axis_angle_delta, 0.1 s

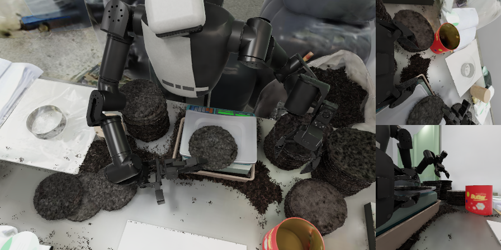R 293 148 172, -43 90 -2, 1 -2 -100, 33. L 261 446 246, 49 -22 -84, -39 -92 1, 92. Camera 718 193 1137, -51 -14 -85, -26 97 0

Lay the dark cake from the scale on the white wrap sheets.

right position: 0.2 -0.3 0.0; rotation: -0.37 -0.93 -0.05 1.2; gripper: 0.4
